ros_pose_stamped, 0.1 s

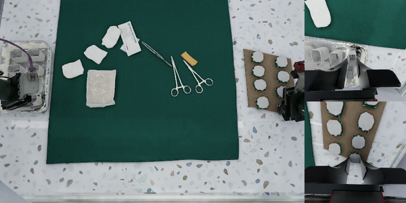R 341 -402 22, 48 10 -87, 20 -98 -1, 34. L 368 406 42, 8 -49 -87, -99 -17 1, 27. Camera 160 8 843, 24 2 -97, 0 -100 -2
right_pose: {position: {x: 0.3411, y: -0.4017, z: 0.0220}, orientation: {x: -0.962, y: -0.096, z: -0.254, w: 0.028}}
right_gripper: {position: 0.0338}
left_pose: {position: {x: 0.3681, y: 0.4063, z: 0.0417}, orientation: {x: 0.740, y: -0.622, z: 0.194, w: 0.168}}
left_gripper: {position: 0.0275}

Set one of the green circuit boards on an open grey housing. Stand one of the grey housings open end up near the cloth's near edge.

right_pose: {position: {x: 0.3422, y: -0.4025, z: 0.0299}, orientation: {x: -0.963, y: -0.093, z: -0.253, w: 0.027}}
right_gripper: {position: 0.0226}
left_pose: {position: {x: 0.3664, y: 0.4045, z: 0.0490}, orientation: {x: 0.740, y: -0.621, z: 0.194, w: 0.169}}
left_gripper: {position: 0.0149}
